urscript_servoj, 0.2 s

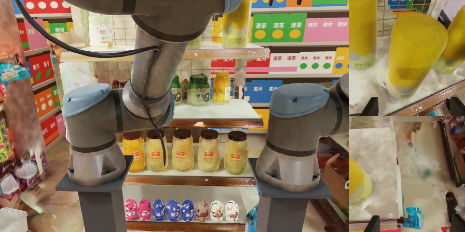R joints -73 -55 -110 -78 82 16, 379 -313 421, 49 -2 -87, -2 -100 1, 88. L joints -68 -41 -118 -79 52 30, 340 66 452, 62 -44 -65, -41 -89 21, 88. Camera -574 -11 380, 93 8 -36, 7 -100 -2
servoj([-1.2769, -0.9566, -1.9231, -1.3625, 1.4332, 0.2767]) # right
rq_move(0) # right
servoj([-1.1847, -0.7232, -2.0629, -1.3868, 0.9029, 0.5320]) # left
rq_move(0) # left

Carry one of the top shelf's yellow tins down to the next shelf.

servoj([-1.3213, -0.6242, -2.2304, -1.2773, 0.8430, 0.4452]) # left
